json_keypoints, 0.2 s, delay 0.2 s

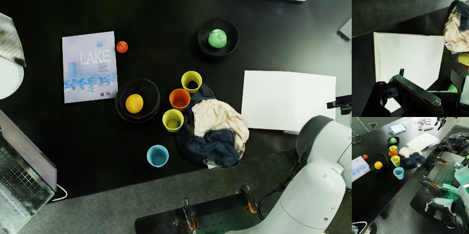R 418 -431 150, 19 59 -78, 20 76 62, 88. Camera 123 193 1384, 29 -6 -95, -20 -98 0
{"arm": {"points": [395.0, -502.5, 243.6, 407.1, -472.4, 116.0, 428.8, -390.5, 183.3]}}

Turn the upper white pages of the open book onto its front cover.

{"arm": {"points": [397.5, -545.2, 200.8, 412.7, -505.5, 76.2, 435.8, -429.9, 150.1]}}
